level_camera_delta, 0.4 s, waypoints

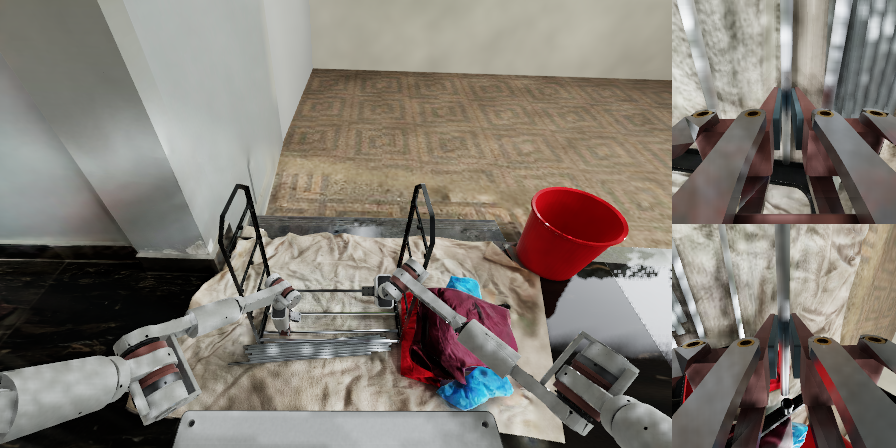R 129 870 567, 2 84 55, 0 -55 84, 9. L -165 1006 500, -1 100 7, 1 7 -100, 8. Base. Camera 1029, 0 71 71, 100 0 0

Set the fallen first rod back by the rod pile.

R500500500500500500497 L501462499500500500492
